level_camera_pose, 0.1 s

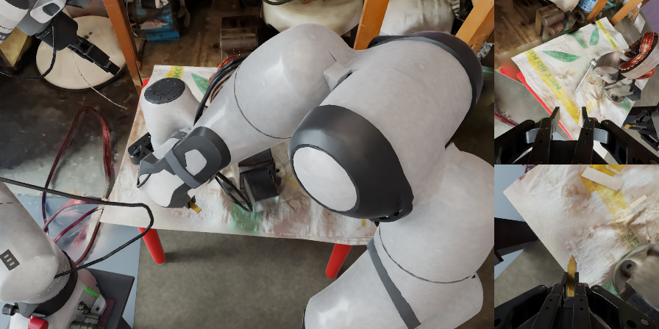R -132 905 502, 1 100 -3, 65 2 76, 13. L -319 763 776, 59 81 3, 61 -42 -67, 39. Camera 993, 0 83 55, 100 0 0
R467726376501600497565502576013 L420691444559581503561458433039

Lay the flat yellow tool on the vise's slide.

R481721374500600500578500563000 L426699451561578490549452428035
